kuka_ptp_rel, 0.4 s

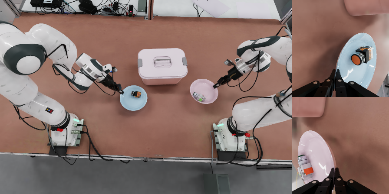R joints 5 -8 -15 -161 37 122 -63, 263 -446 109, -28 60 -75, 30 -69 -66, 4. L joints -25 5 -19 -157 -88 144 61, 216 186 64, -25 -62 -74, -28 -69 67, 4. Camera -271 25 1118, 40 -1 -92, 3 -100 2

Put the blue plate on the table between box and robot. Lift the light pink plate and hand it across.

R: PTP_REL {A1 3.17, A2 -0.86, A3 2.87, A4 -0.22, A5 1.15, A6 -0.37, A7 0.58}
R: GRIP(0.0)
L: PTP_REL {A1 -3.45, A2 3.77, A3 -2.76, A4 3.49, A5 -6.69, A6 3.68, A7 0.96}
L: GRIP(0.1)
